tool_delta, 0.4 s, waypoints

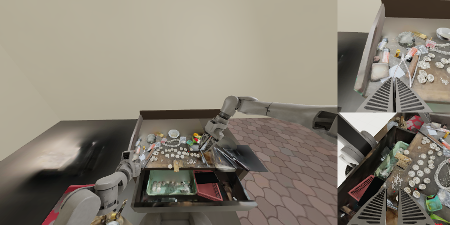R 208 548 395, -43 87 -25, -51 0 86, 26. L -211 612 359, -3 70 71, 100 -1 5, 3. Base. Camera 661, -1 55 84, 100 2 0

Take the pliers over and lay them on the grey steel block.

R500500500500500500499 L518505503481503520497
